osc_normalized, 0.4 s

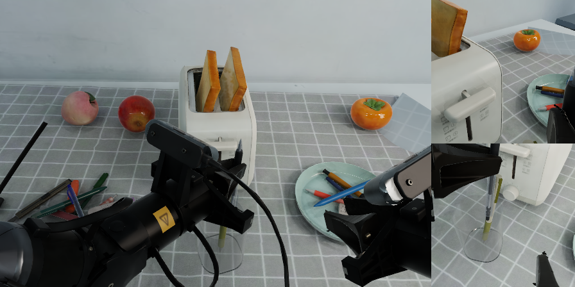R 261 -130 195, 71 44 -55, 53 -84 2, 27. L 345 -9 179, 74 -64 -22, -64 -76 6, 9. Camera 16 29 525, 74 -3 -67, -1 -100 3

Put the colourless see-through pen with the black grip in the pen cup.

[0.000, 0.000, 0.000, 0.000, 0.000, 0.000, 0.44, -0.027, 0.012, -0.178, -0.014, -0.001, -0.015, 0.92]
